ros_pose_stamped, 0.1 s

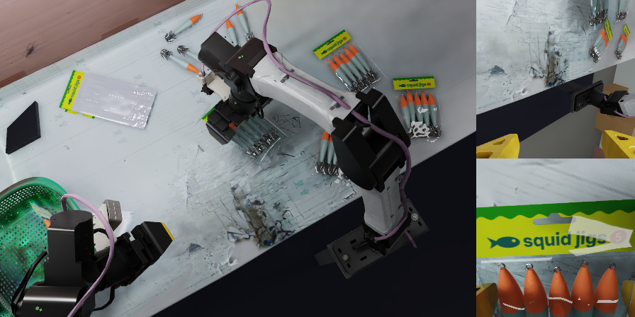R 357 -164 81, -3 15 -99, 32 -94 -15, 90. L 186 90 219, 5 -68 -73, 9 -72 69, 58. Camera 58 3 1059, 22 -12 -97, -49 -87 0
right_pose: {position: {x: 0.3569, y: -0.1642, z: 0.0808}, orientation: {x: -0.984, y: -0.163, z: 0.005, w: 0.075}}
right_gripper: {position: 0.0896}
left_pose: {position: {x: 0.1858, y: 0.0903, z: 0.2186}, orientation: {x: 0.928, y: 0.049, z: 0.007, w: 0.369}}
left_gripper: {position: 0.0580}

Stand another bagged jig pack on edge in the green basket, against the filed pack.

right_pose: {position: {x: 0.3363, y: -0.1439, z: 0.1019}, orientation: {x: -0.985, y: -0.130, z: 0.010, w: 0.114}}
right_gripper: {position: 0.0741}
left_pose: {position: {x: 0.1878, y: 0.0711, z: 0.2238}, orientation: {x: 0.907, y: 0.048, z: 0.019, w: 0.417}}
left_gripper: {position: 0.0583}
